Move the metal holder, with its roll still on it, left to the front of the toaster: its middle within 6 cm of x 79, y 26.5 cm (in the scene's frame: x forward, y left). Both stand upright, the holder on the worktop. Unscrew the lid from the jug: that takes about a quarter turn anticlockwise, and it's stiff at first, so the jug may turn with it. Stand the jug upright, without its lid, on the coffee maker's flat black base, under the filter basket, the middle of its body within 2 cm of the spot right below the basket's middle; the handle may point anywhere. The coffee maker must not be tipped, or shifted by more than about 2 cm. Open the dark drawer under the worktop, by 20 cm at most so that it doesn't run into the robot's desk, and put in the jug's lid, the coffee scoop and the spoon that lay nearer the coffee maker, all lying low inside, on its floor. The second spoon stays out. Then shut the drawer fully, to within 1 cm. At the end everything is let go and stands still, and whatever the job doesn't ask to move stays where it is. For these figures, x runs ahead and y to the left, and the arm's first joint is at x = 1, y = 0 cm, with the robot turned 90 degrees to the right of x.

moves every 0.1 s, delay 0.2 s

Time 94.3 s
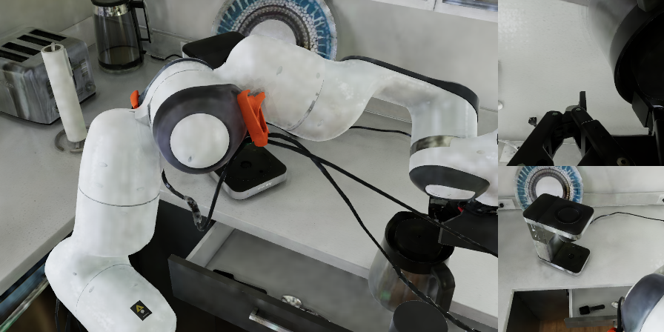C539 R602686433509590543403497525056e481594394

R500500500500500500500
hold
hold
hold
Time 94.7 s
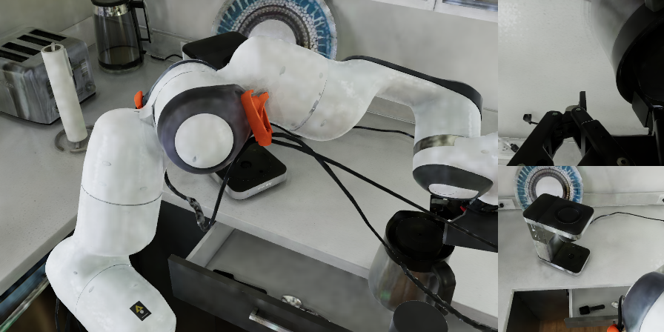C539 R603686434508589544402498521056e482594395

R500501499
hold
R500503499500499500500
R500504500500498500500
R500505501500494500500
R500505501499490500500
R500505502499486500500
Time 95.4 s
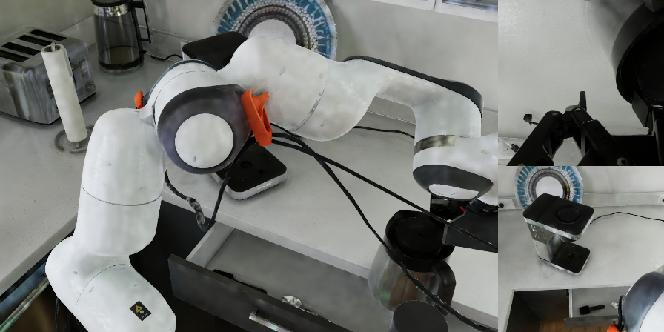C539 R603686434507589544402497521056e483594395

R500506502499484501500
R500506500499483501500
R500500500500500500500
R500500500500500500500
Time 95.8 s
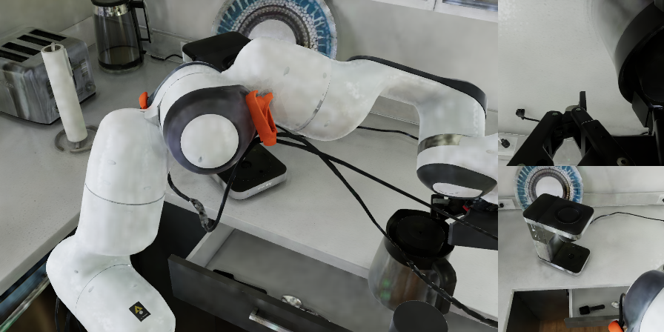C539 R603686436505589546401499514056e484595396

R500500498
R500500498
R500500498
R500500498
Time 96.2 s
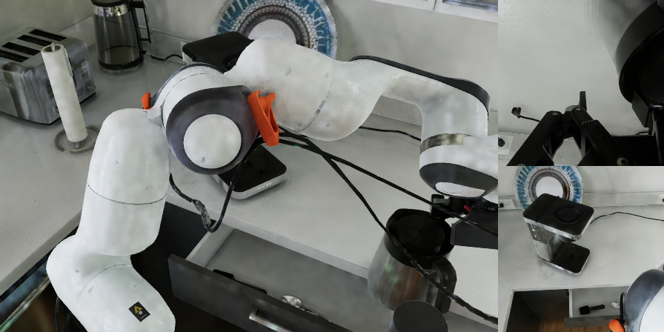C539 R603686437504589546401498512056e485596396

R500501498
R500501498
R500502498499500499500
R500502498499499499500
R500503499498498499500
R500503499497496499500
R499503499497494499500
R499503500496493498500
R499503499495492498500
R499503499495492499500
R498503499495492499500
R498504499494491499500
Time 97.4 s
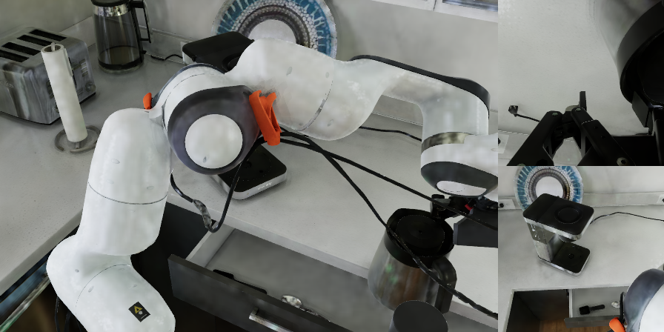C539 R603686437503589546400499508056e485596397

R498504499494491499500
R498504499493490499500
R498504499493490499500
R498504498492490499500
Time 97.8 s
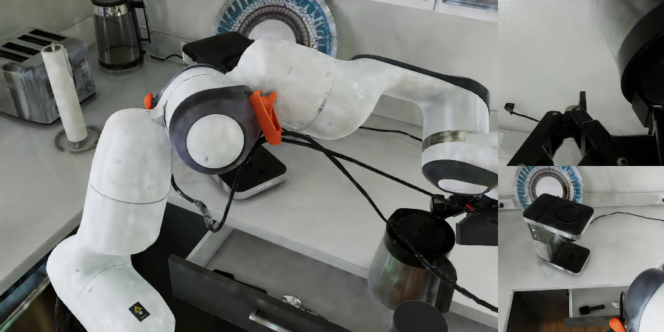C539 R603686438503589545400501504056e486597397

R498504497492490500500
R498504497492490500500
R498504498493491499500
R498504498494491499500
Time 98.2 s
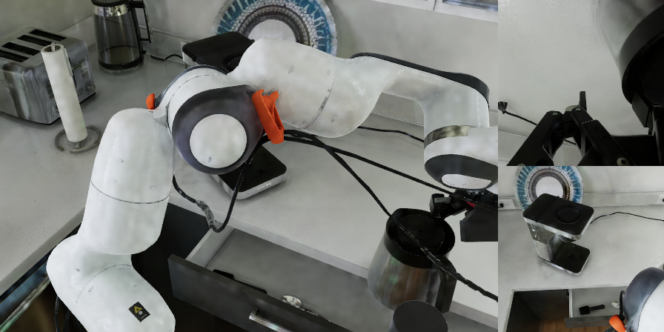C539 R603686438500591542400501498056e486597398

R498504498495491499500
R498504498495492499500
R498504498495492499500
R498504498495492499500
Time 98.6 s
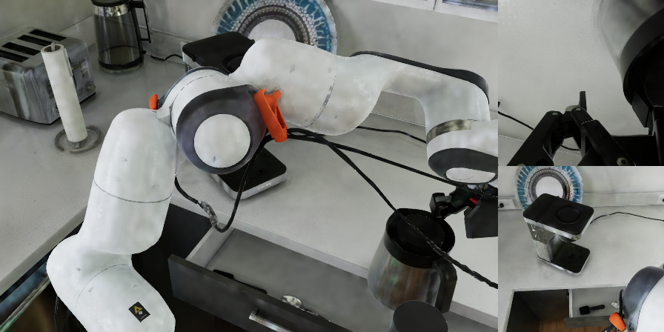C539 R603686439498592539400502491056e487598399

R497504498495492499500
R497504498495491499500
R497504498495491499500
R497504498495492499500
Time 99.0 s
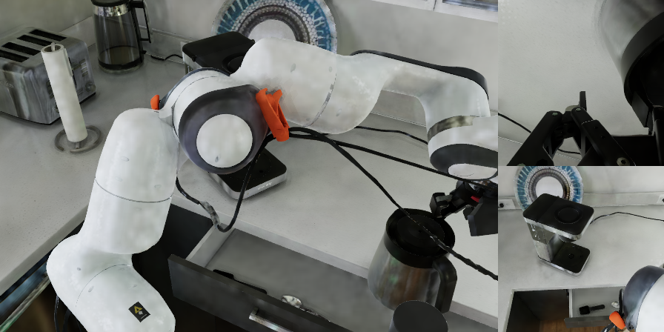C539 R602686439497593537401503486056e488599399

R497505498495492500500
R497505498495492500500
R497505498495492500500
R497505498495492499500
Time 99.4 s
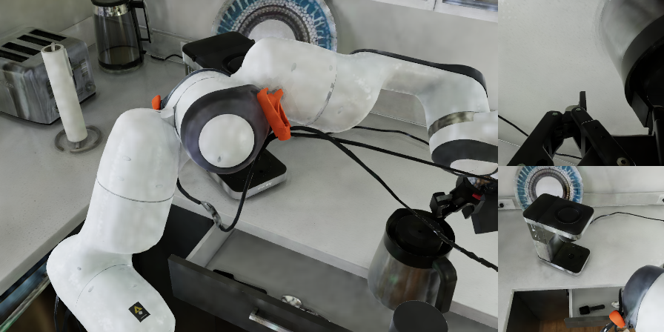C539 R602686439496594534402503480056e488599400

R497505498495492499500
R497505498495491499500
R496505498495491500500
R496505498495492500500
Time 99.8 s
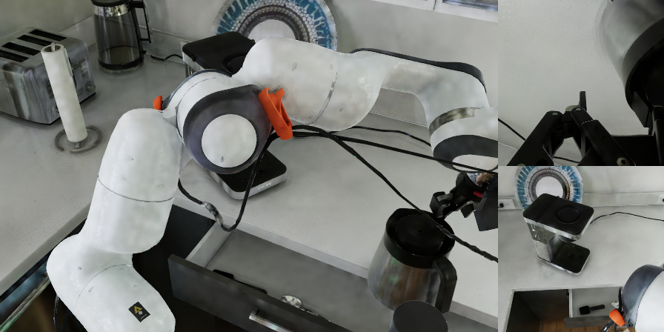C539 R602686440495595532403504475056e489600401

R497505498495492500500
R497505498495492500500
R497505498495492500500
R497505498495492499500
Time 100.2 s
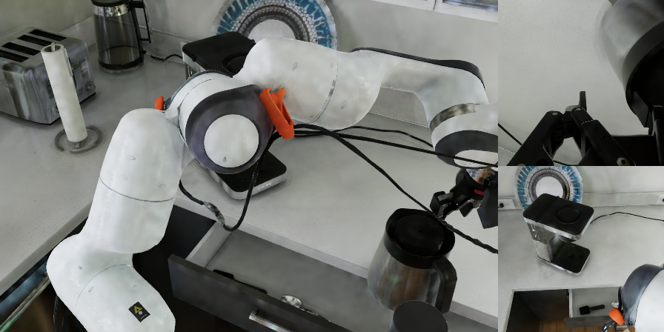C539 R602686440494596529405503469056e489601401

R497504498495492499500
R496504498495492499500
R496504498495492500500
R497504498495492500500
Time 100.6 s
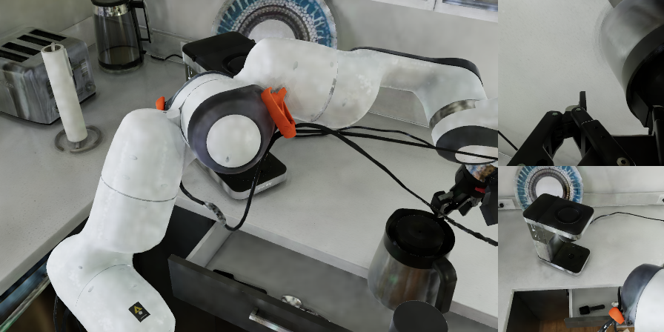C539 R602687440493596526407503464056e490601402

R497504499496492499500
R498504500496492499500
R498504500496492499500
R498504500496492499500
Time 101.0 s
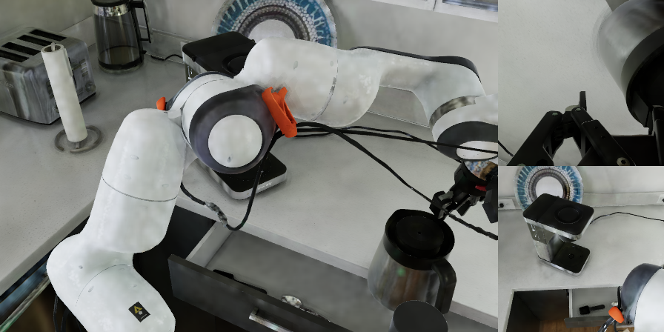C539 R601687440492597523409502459056e490602402

R498505501496492499500
R498504501495492499500
R498504501495492499500
R498505501495492499500
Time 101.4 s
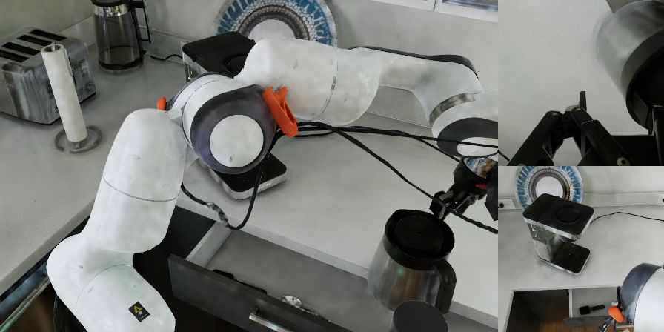C539 R601687440491597521412502453056e490602403

R498504501496492499500
R498504501496492499500
R498504501496492499500
R498504501496493498500
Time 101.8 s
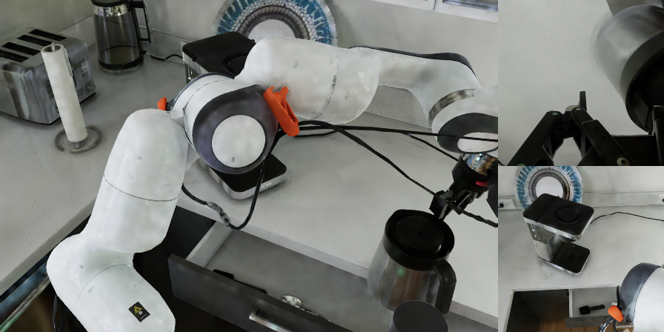C539 R600687440491598518414501448056e490603403

R499504501496493498500
R499504501496494498500
R499504501497495499500
R499504501497496499500
